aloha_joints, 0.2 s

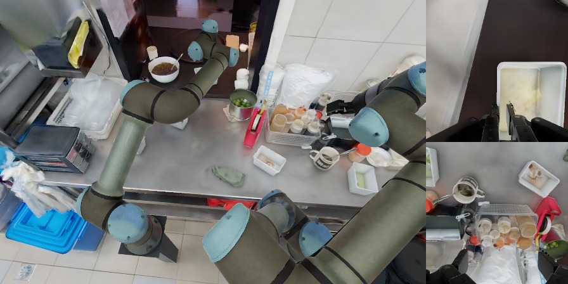R joints 44 -127 110 -94 -71 -40, 369 -371 417, 47 0 -88, 2 100 1, 87. L joints 68 -33 35 -97 -87 51, 866 131 122, 11 3 -99, 94 31 11, 13. Camera -141 31 957, 55 3 -84, 9 -100 2
[1.193, -0.569, 0.602, -1.697, -1.511, 0.895, 0.14, 0.772, -2.221, 1.928, -1.649, -1.238, -0.699, 1.00]

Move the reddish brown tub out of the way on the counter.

[1.193, -0.566, 0.595, -1.686, -1.513, 0.895, 0.00, 0.772, -2.221, 1.928, -1.649, -1.238, -0.699, 1.00]
